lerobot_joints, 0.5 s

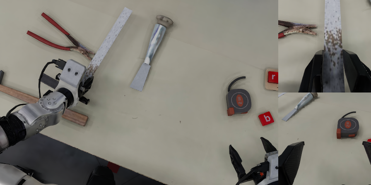R joints 3 -47 -19 -22 44 40 38, 288 -197 106, 71 59 -37, 57 -80 -17, 82. L joints -37 91 -63 -16 -93 1 16, 320 247 57, 77 -12 -63, -15 -99 1, 25. Camera 104 12 941, 25 9 -96, 36 -93 0
{"right_j1.pos": 3.1, "right_j2.pos": -46.9, "right_j3.pos": -19.3, "right_j4.pos": -21.7, "right_j5.pos": 43.9, "right_j6.pos": 39.7, "right_j7.pos": 38.0, "right_grip.pos": 99, "left_j1.pos": -36.7, "left_j2.pos": 91.1, "left_j3.pos": -63.4, "left_j4.pos": -16.1, "left_j5.pos": -93.3, "left_j6.pos": 1.5, "left_j7.pos": 15.6, "left_grip.pos": 30}

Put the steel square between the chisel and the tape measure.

{"right_j1.pos": 3.1, "right_j2.pos": -46.9, "right_j3.pos": -19.3, "right_j4.pos": -21.7, "right_j5.pos": 43.9, "right_j6.pos": 39.7, "right_j7.pos": 38.0, "right_grip.pos": 100, "left_j1.pos": -39.0, "left_j2.pos": 82.1, "left_j3.pos": -62.5, "left_j4.pos": -30.1, "left_j5.pos": -90.9, "left_j6.pos": 1.8, "left_j7.pos": 38.4, "left_grip.pos": 0}
